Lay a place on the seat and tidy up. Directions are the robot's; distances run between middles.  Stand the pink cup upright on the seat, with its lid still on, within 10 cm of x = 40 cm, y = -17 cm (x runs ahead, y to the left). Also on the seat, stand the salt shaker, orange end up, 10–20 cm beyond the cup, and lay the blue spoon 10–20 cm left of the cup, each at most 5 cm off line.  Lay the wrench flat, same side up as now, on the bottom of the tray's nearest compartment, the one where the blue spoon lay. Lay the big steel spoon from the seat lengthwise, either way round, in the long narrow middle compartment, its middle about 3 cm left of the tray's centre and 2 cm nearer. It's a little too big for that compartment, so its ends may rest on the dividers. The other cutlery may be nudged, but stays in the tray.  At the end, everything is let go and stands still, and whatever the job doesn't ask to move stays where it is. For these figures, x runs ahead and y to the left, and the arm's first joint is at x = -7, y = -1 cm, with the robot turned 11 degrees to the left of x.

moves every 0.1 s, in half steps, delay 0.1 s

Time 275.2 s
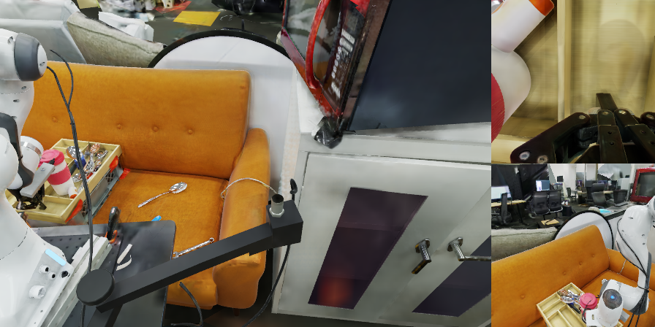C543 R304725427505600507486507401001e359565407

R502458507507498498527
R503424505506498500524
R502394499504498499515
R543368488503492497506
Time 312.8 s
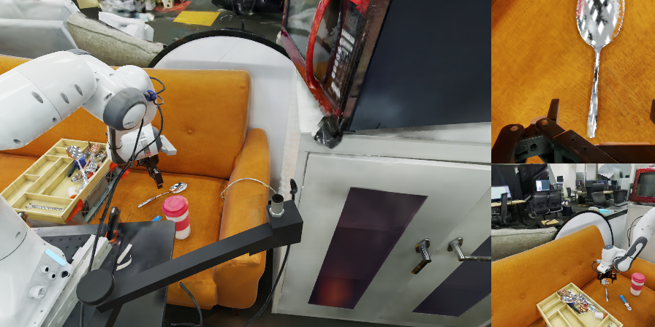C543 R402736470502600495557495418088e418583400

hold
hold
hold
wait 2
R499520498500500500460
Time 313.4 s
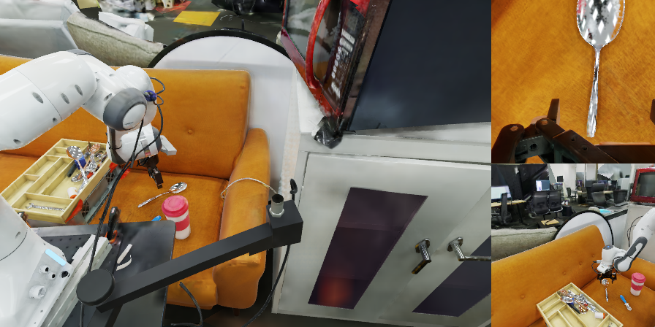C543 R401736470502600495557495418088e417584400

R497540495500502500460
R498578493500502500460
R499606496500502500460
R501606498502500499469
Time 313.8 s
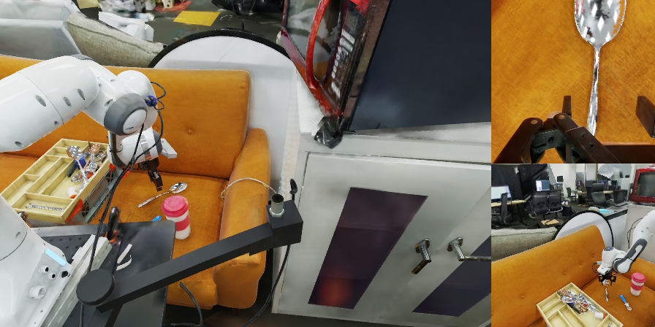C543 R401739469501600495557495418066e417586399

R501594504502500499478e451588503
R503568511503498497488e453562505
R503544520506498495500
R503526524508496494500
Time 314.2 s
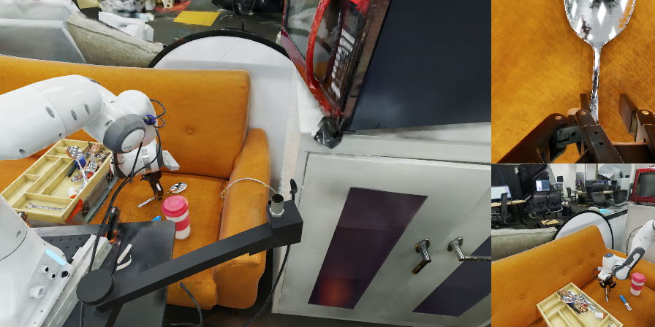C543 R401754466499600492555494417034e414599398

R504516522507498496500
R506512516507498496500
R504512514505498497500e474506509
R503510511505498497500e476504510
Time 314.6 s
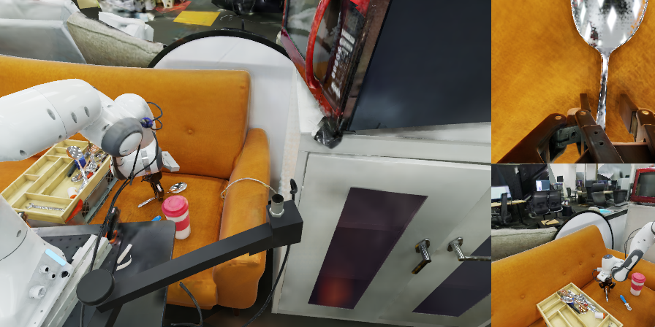C543 R401756467500600493555494417034e411602399

R501506513506496495500
R501504513507496496500
R501502513507496496500
R504502509505498497500
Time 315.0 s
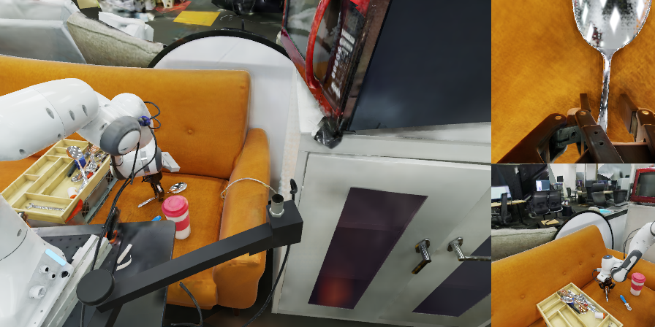C543 R401757467500600493556494417034e409603399

R502502507
hold
hold
hold
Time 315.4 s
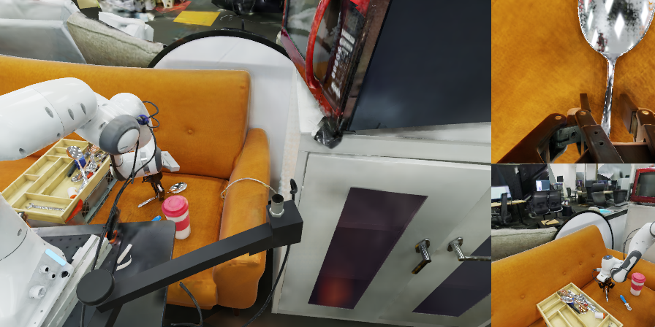C543 R401757469501600495557495418034e408603400

hold
hold
hold
R501500498500500500466
R501502498500500500466
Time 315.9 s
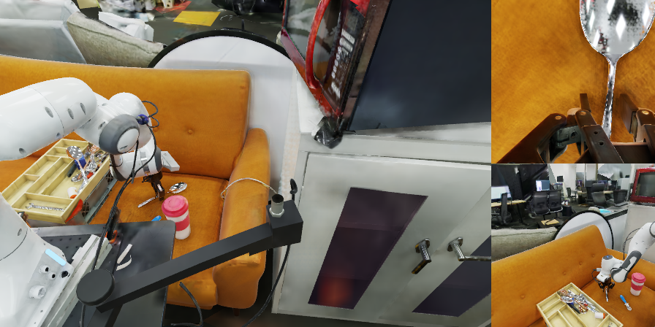C543 R401757469501600495557495418033e408603400

R501502496500500500469
R502502492498500499478
R502502492498500499488
R502502492498500499492e490492507
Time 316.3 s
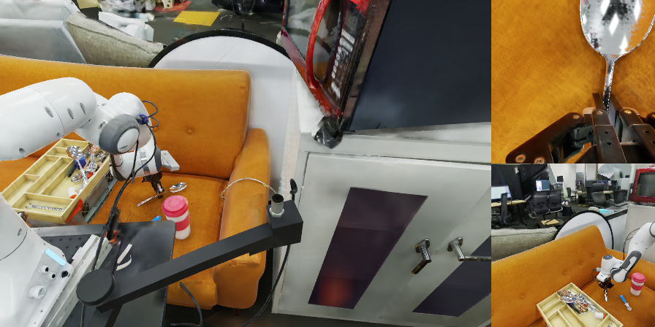C543 R401757470501600496557496418009e408603400

R502488492498500499492e492478512
R502476492499500498492
R498442493499504498492
R493408496498510499492
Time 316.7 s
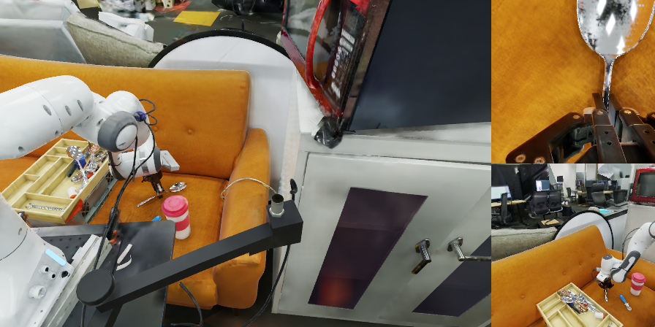C543 R401757470501600496556496417009e407602401

R468362497499524498492
R445326495497536497492
R419308485495546496492
R399302475493554494492
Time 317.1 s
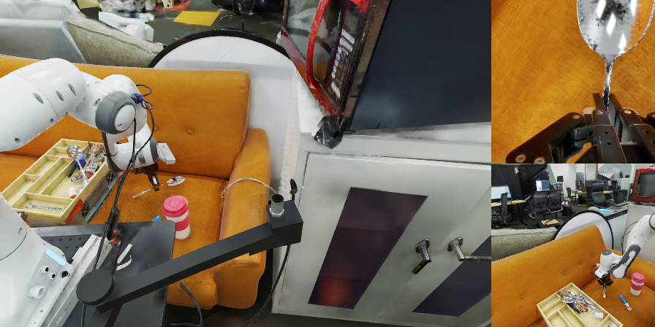C543 R397744472501600496545496411009e406589404

R385312465492562491492e425296514
R377322456492566491492
R370336452491574489492
R368348453491580489492
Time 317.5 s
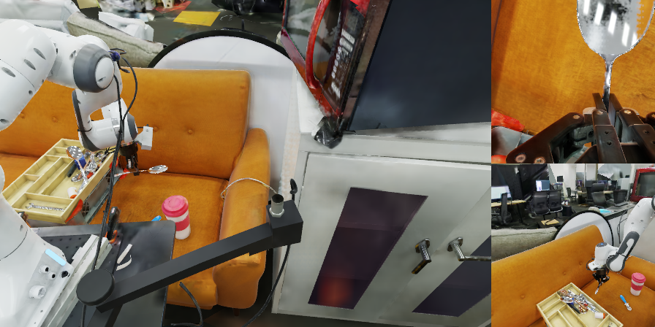C543 R379721473501600495515495401009e397567407

R367364455489586487492
R366378459489590487492
R366396461491592487492
R366410465491592487492
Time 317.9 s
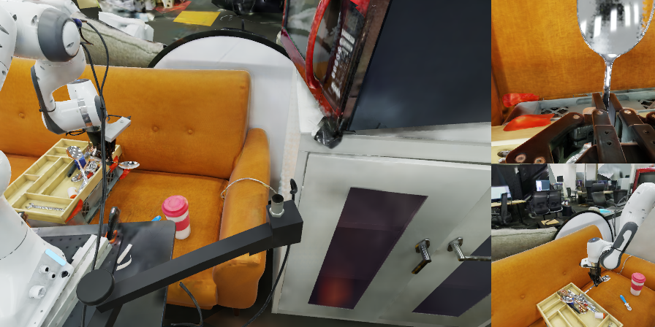C543 R357705470501600491470492405009e382552406

R368428468492592485492
R368440472492592485492
R365454478494592486492
R361466485494592486492
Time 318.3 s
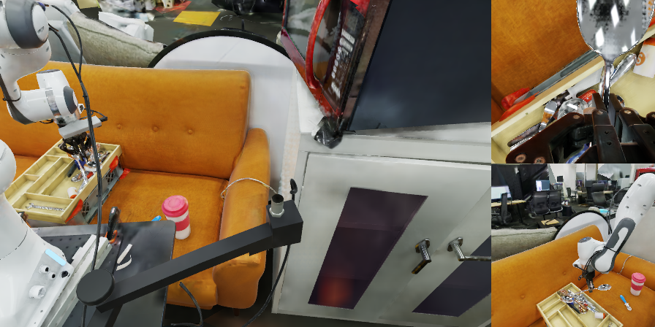C543 R335697467500599487429491430009e368546404

R355484489494592486492
R350500494493594488492
R348536500493592488492
R349568504493590490492e399606496
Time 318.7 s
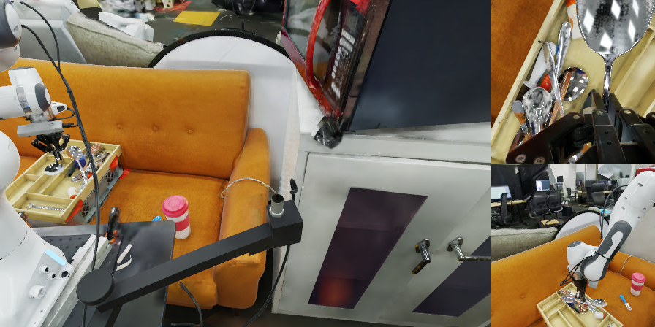C543 R312695465499599485404495472009e355549402

R392602514492570491492
R431626524494550492492
R469616527495528494492
R492598529495516496492
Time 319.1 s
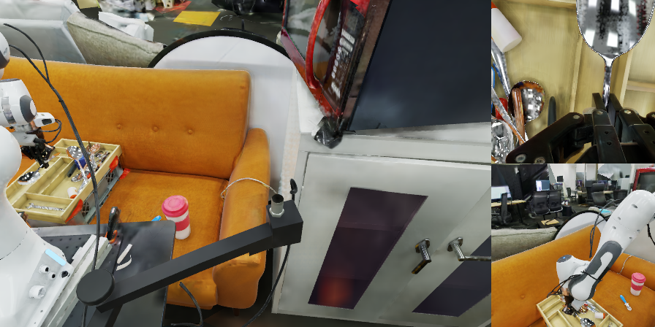C543 R296708465497599485400498506009e343563401

R497568526494508498492
R493542523496504501492
R489522516
R489512509
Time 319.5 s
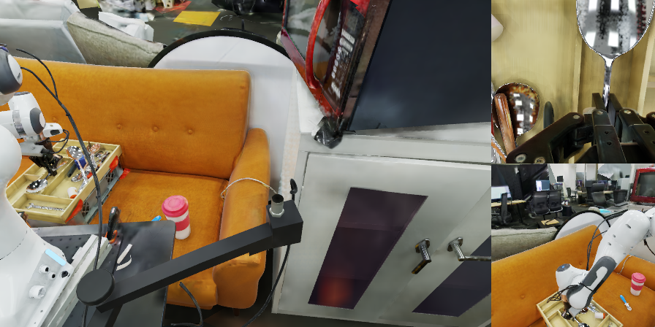C543 R297720468498599485400499510009e342576402

R490506505494502500492
R492504506
R492504506
R492504506
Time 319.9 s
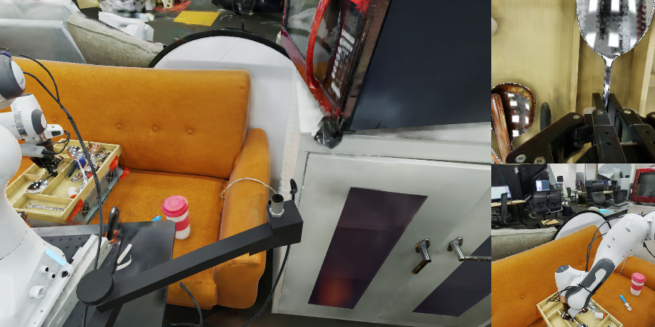C543 R296722469498599484401499510009e342579402

R494504505
R494502505
R496502505
R496500505
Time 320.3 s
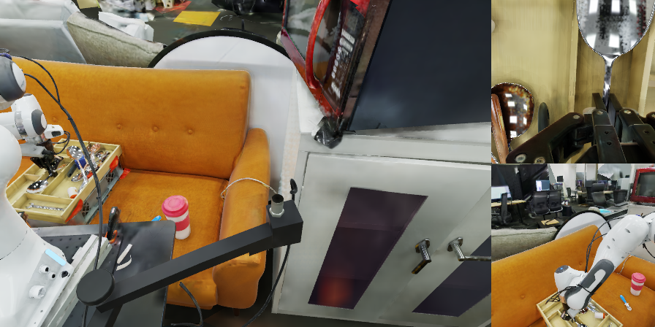C543 R296723469498599483401499510009e342581402

R496500505
R496500505
R497500503
R499498504
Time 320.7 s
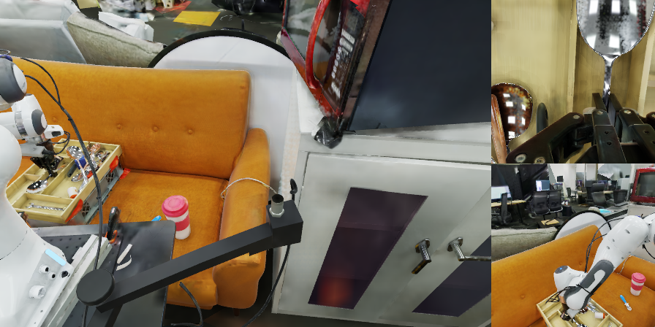C543 R295723469498598483401500510009e342582402

R499498504
R501496502
R501496502
R501496502
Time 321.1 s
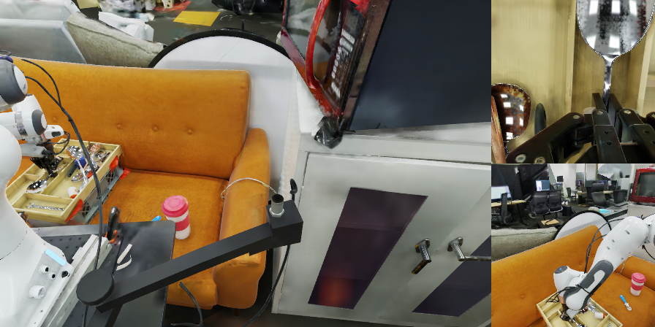C543 R295723469498598482401499511009e342582402

R501496502
R501496502
R503496503
R503496503
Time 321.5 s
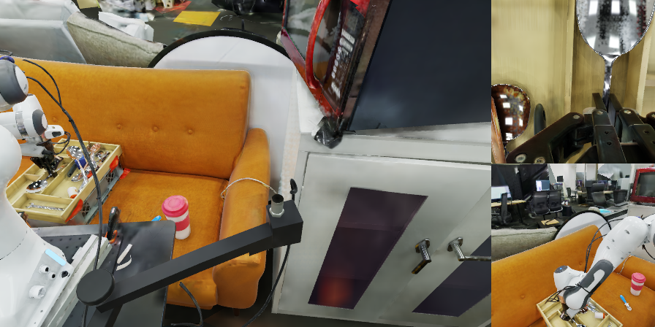C543 R295723469497598482401499511009e342582402

R503496503
R503494503501498498520
R503494503501498498520
R503480503501500498519
R502470494498500499510
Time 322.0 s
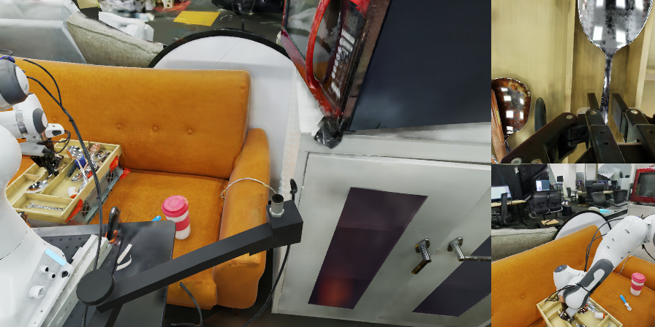C543 R295722471497599483401499511023e342582402

R501440490
R501412488
R523392463501486511500
R546386436505476524500
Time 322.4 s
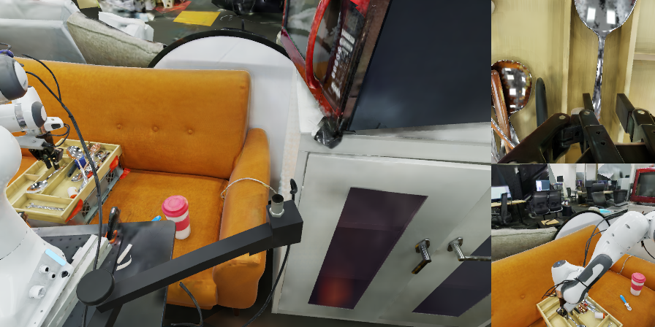C543 R295715475496599486401498511029e344577403

R578410398517460536500
R603434365526452541500
R628470316533444530500
R640510261535440516500
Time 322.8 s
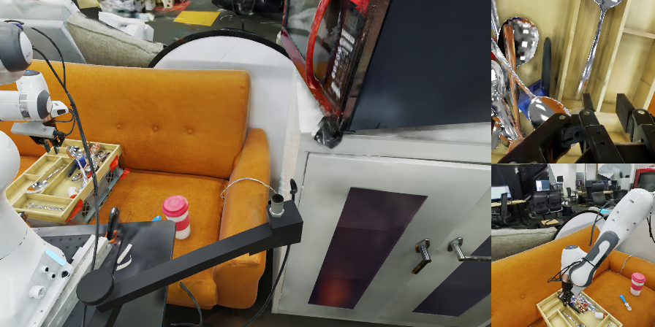C543 R301699482478598502403479493029e355559405

R635538229540436499500
R625544220543436488500
R604532257540446478500
R587508329541456472500
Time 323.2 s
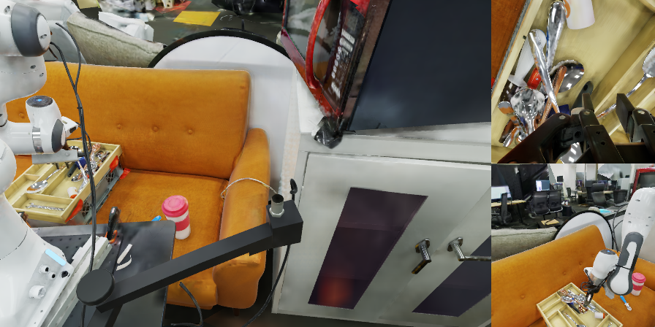C543 R319704457473594518410481461029e367551405

R560490407534468475500
R536488454529476479500
R525486480518486487500
R526488491511492491500
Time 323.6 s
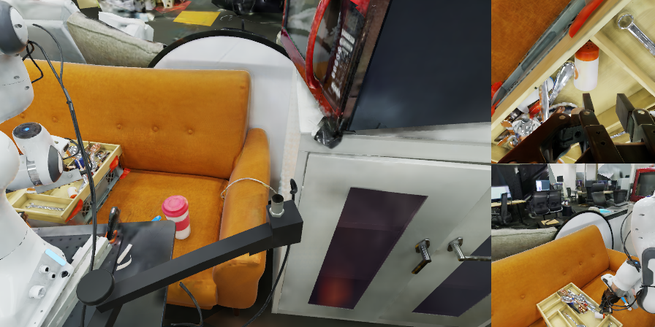C543 R325707442477593528417495445029e357551404

R529492492507496492500
R529492492506498493500
R526492489504500493500
R524492488504500495500
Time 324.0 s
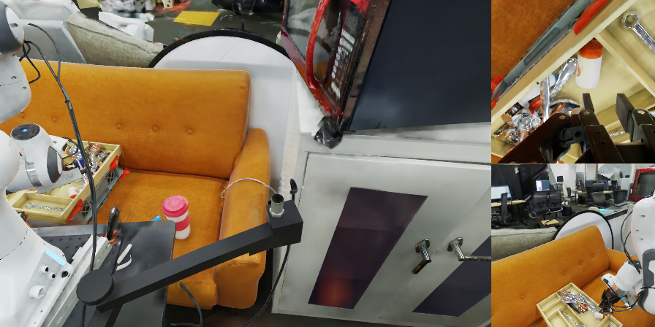C543 R326706442477593530418499442029e355551403

R518494487
R512494489
R506494493
R501494498
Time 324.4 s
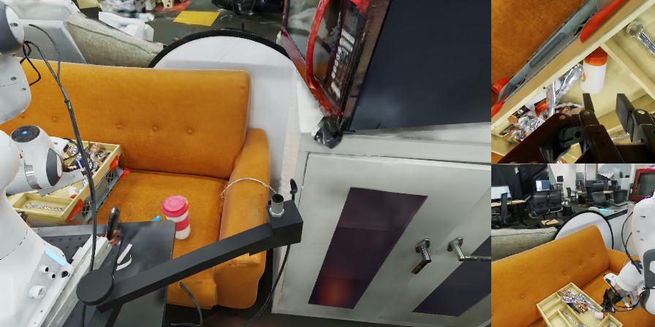C543 R328706440479593531418501442029e355551403

R499494502
R497494503
R499496502
hold
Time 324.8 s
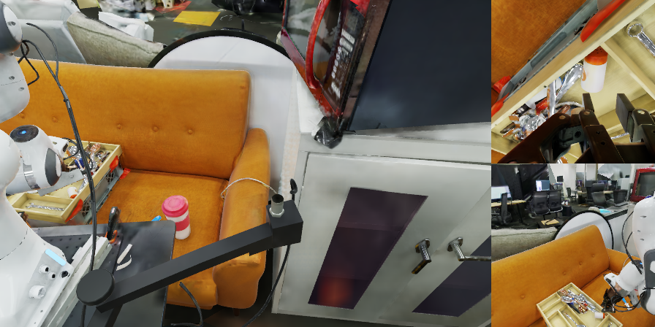C543 R328705441479592532419502442029e355551403

hold
hold
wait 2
R500508500498500499513
R499512502498500499513
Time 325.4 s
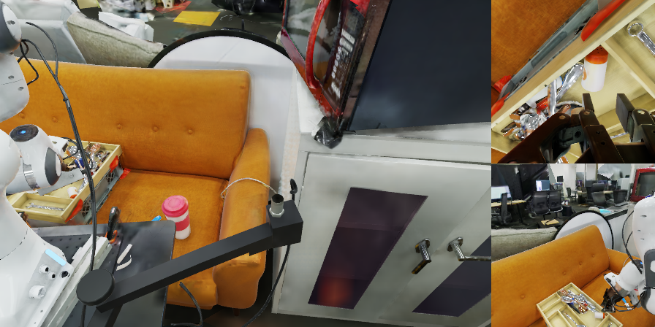C543 R329705441479592532419502442030e355551403

R494554513497498497511
R491596524495496496500
R485608531
R482608534
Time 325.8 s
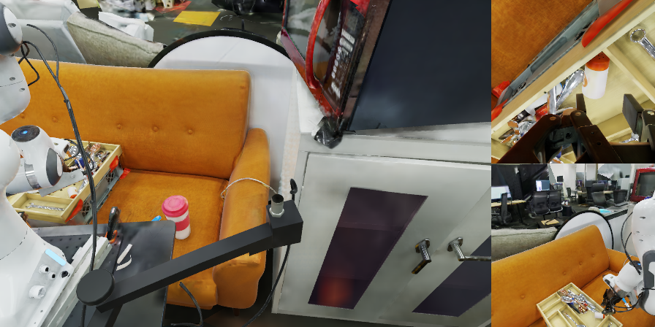C543 R329709441481594529419502442042e354553403

R483592530
R485574525
R488556521
R489542518
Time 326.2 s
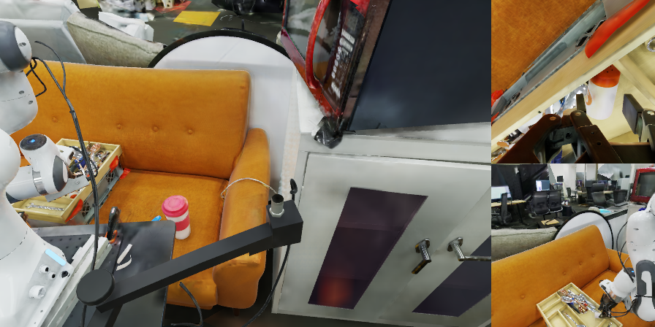C543 R327719443481594529419502441042e353563405

R492532514
R492526512
R495522509
R496522507
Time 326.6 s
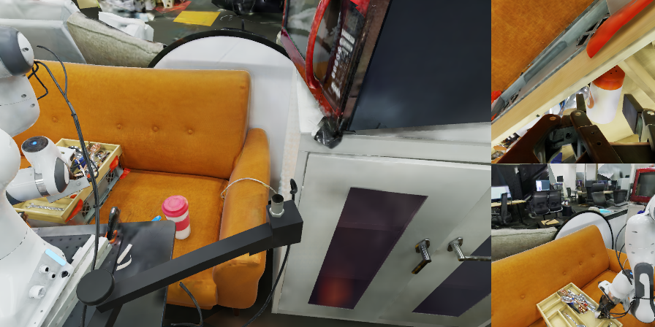C543 R327721445481594529419502441042e352565406

R496522505
R496522505
R496520505
R497514503
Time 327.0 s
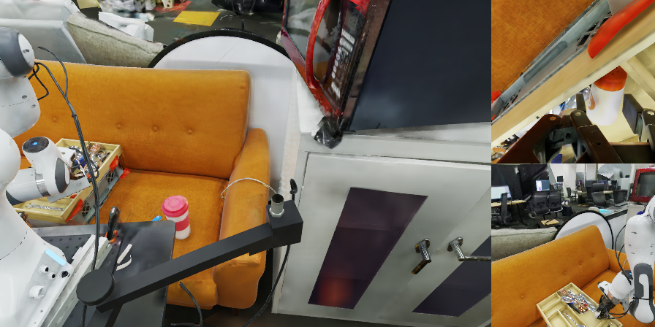C543 R326722445481594529419502441042e352566406

R498508501
hold
hold
R498494499
